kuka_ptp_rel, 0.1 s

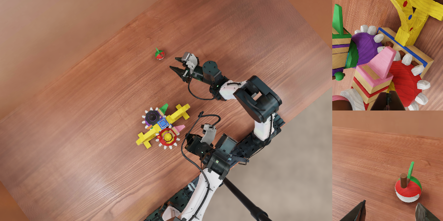R joints 4 116 41 59 -21 2, 475 -156 98, 87 41 -27, 39 -91 -13, 41. L joints -72 90 63 -52 -43 1, 201 -2 165, 69 8 -72, -66 -33 -67, 0. Camera 253 65 1273, 7 -6 -100, -61 -79 0

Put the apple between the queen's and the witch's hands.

R: PTP_REL {A1 0.10, A2 0.78, A3 0.59, A4 0.51, A5 0.12, A6 -0.28}
R: GRIP(41.4)
L: PTP_REL {A1 -0.01, A2 -0.02, A3 0.04, A4 -0.14, A5 0.01, A6 0.01}
